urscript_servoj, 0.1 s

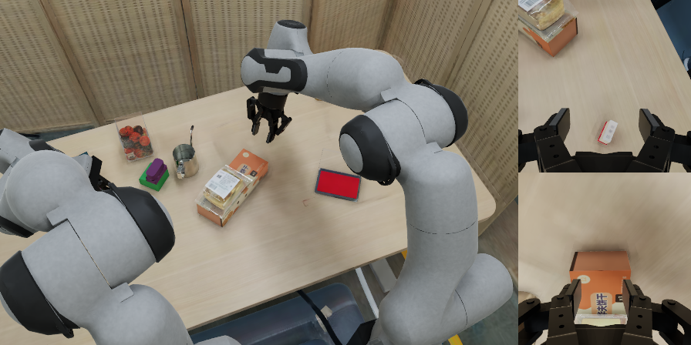R joints 7 32 2 -99 19 119 6, 612 -101 130, -20 27 -94, -81 -59 0, 40. L joints 8 11 12 -124 -27 106 92, 447 314 180, -25 -52 -82, -96 26 13, 65. Camera -148 153 1219, 50 -16 -85, -31 -95 0
servoj([0.1180, 0.5574, 0.0292, -1.7213, 0.3353, 2.0837, 0.0985]) # right
rq_move(136) # right
servoj([0.1339, 0.1927, 0.2166, -2.1632, -0.4671, 1.8459, 1.6140]) # left
rq_move(61) # left

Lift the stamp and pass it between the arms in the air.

servoj([0.2190, 0.4208, 0.2139, -1.9299, -0.4653, 1.6702, 1.8512]) # left
